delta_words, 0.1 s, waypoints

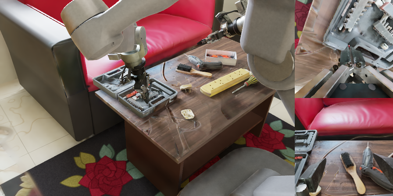R 250 515 1124, -60 58 55, 67 -1 74, 88. L -1 655 860, 21 98 5, 29 -12 95, 4. Camera 705, 0 59 80, 100 0 0

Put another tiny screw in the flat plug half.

L right 18 up 1 near 2 tipaway 0 close 2
